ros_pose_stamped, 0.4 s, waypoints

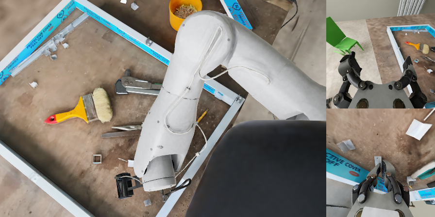R 265 -45 19, 0 0 -100, 66 -75 1, 2. L 457 338 259, 92 -27 -27, -27 -96 4, 121. Camera 211 25 945, 15 -28 -95, -88 -48 0
right_pose: {position: {x: 0.2648, y: -0.0448, z: 0.0195}, orientation: {x: 0.937, y: 0.350, z: 0.002, w: 0.002}}
right_gripper: {position: 0.0016}
left_pose: {position: {x: 0.4570, y: 0.3383, z: 0.2595}, orientation: {x: 0.792, y: -0.098, z: 0.594, w: 0.098}}
left_gripper: {position: 0.1206}

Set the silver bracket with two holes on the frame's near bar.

right_pose: {position: {x: 0.2659, y: -0.0443, z: 0.0999}, orientation: {x: 0.937, y: 0.350, z: 0.004, w: 0.002}}
right_gripper: {position: 0.0000}
